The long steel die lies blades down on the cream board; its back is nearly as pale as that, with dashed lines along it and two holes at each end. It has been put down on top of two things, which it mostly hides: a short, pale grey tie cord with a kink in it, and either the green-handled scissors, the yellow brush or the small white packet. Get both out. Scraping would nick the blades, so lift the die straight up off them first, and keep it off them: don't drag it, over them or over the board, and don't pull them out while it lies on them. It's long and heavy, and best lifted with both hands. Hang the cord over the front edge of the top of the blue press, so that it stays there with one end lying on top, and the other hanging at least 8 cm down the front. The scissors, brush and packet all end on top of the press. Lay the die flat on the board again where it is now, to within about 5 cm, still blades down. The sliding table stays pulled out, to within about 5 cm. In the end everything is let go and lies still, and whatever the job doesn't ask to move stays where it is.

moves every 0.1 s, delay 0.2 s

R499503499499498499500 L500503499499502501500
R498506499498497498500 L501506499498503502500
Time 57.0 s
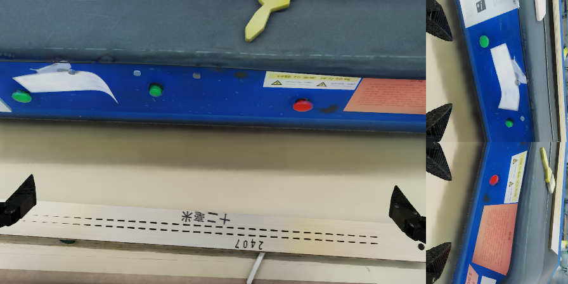C568 R583664300482558580597499522095e568656182 L417667306524558578596500471095e419656185

R495514497496493495500 L501512497496507505500
R492519495494490493500 L503517495495511507500
R491525492492487492500 L502523494494513509500
R490527493491485491500e537483492 L502527493493514510500
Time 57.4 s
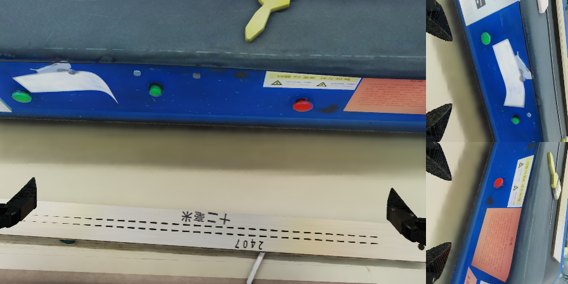C568 R582667299480561577596495529095e572654181 L418670305527561574593503464095e414654185

R491530492490486490500e539481496 L502527492492515511500e460479503
R491529492491485489500 L502527492491515511500e461478507
R490528492491485490500 L502527493492515511500
R491529491491485490500 L503527493492516510500
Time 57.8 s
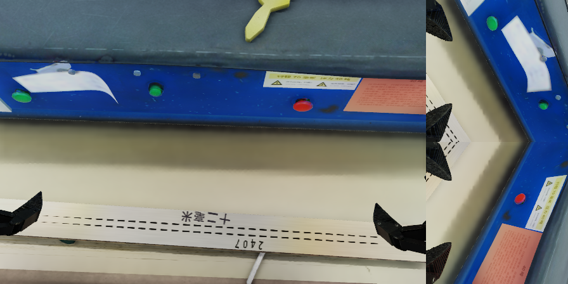C568 R577678297474574563585487551095e587648180 L418681303531574560581513442095e399646186

R490528492491485490500 L502527492492516510500
R490528492491485490500 L501526493492515511500
R491526494491484490500 L502526493492515511500
R491526494491484490500 L503525494493515511500
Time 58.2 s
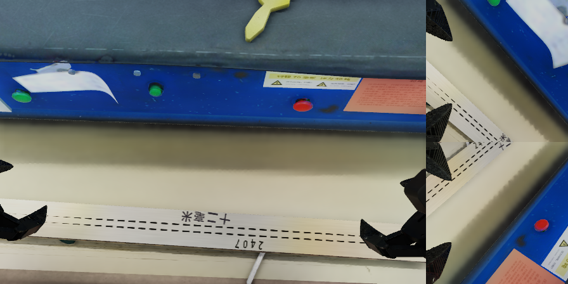C568 R573690293474584547570483569095e599641185 L419692300531584544564516425095e386638192

R492526495492485490500 L502526493493515510500
R491525494492485490500 L503525493492516510500
R492525495492485490500 L501525494492515511500
R492524496492485490500 L501524495493515511500
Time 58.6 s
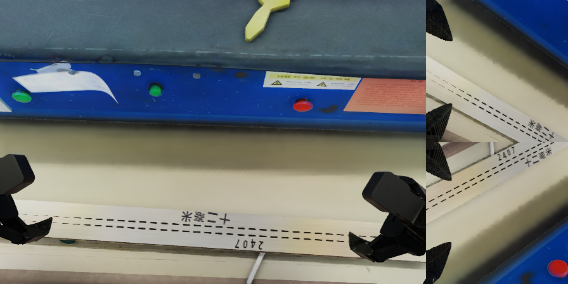C568 R569700290477592532554484583095e607636193 L420701298526592530546516412095e379632201

R492524496492485490500 L502524494493516510500
R492524497493485490500 L502524495493516510500
R496513500496491494500 L501514498496509506500
R495511500496492495500 L502512498496507505500
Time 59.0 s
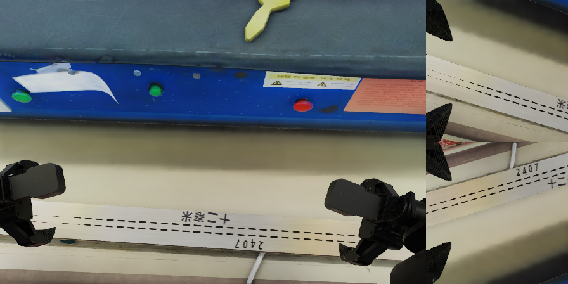C568 R565712287486598515530490595095e610634207 L421712295515598514519511402095e376628213

R496514499495491494500 L500514497495509507500
R494516498495491495500 L502515497496509506500
R496508501498495497500 L502508499498505503500
R496506501498496497500 L502507498498504503500
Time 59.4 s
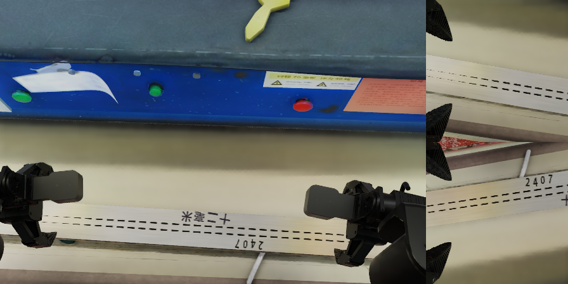C568 R564718286492599507518494598095e609634214 L421718294508599507507506400095e378629219

R496508499498495497500 L501508499498505504500
R495508499498495498500 L503508497497505503500
R497506499498497498500 L502506498498504502500
R497505500498497498500 L501506499498503502500
